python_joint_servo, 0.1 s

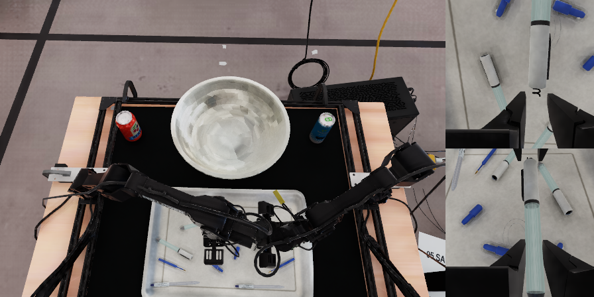R joints 29 98 49 5 23 19, -149 -53 82, 2 78 -63, 100 -1 2, 13. L joints -19 133 125 -84 0 -19, -148 40 105, 1 1 -100, -100 0 -1, 16. Camera -307 12 1024, 43 1 -90, 2 -100 0
right.servo_j([0.512, 1.707, 0.855, 0.095, 0.409, 0.331])
right.gripper.move(0.013)
left.servo_j([-0.339, 2.313, 2.189, -1.458, -0.003, -0.340])
left.gripper.move(0.016)

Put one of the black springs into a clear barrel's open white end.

right.gripper.move(0.000)
left.servo_j([-0.339, 2.312, 2.188, -1.456, -0.003, -0.340])
left.gripper.move(0.018)
